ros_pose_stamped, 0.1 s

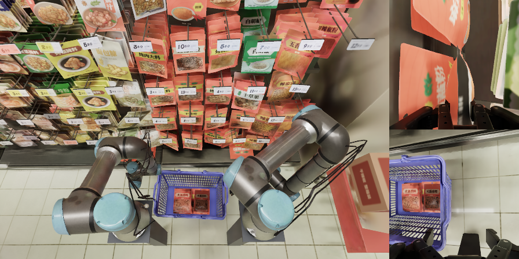R 216 -263 405, 1 21 -98, -5 -98 -21, 87. L 597 412 246, 95 1 -32, 32 0 95, 31. Camera -143 -10 1857, 50 1 -87, -1 -100 -2
right_pose: {position: {x: 0.2158, y: -0.2634, z: 0.4050}, orientation: {x: -0.994, y: 0.023, z: -0.001, w: 0.104}}
right_gripper: {position: 0.0868}
left_pose: {position: {x: 0.5966, y: 0.4116, z: 0.2457}, orientation: {x: 0.572, y: 0.575, z: 0.417, w: 0.410}}
left_gripper: {position: 0.0310}

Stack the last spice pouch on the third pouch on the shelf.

right_pose: {position: {x: 0.2158, y: -0.2632, z: 0.4050}, orientation: {x: -0.994, y: 0.023, z: -0.001, w: 0.104}}
right_gripper: {position: 0.0873}
left_pose: {position: {x: 0.5989, y: 0.4118, z: 0.2477}, orientation: {x: 0.572, y: 0.575, z: 0.417, w: 0.410}}
left_gripper: {position: 0.0005}
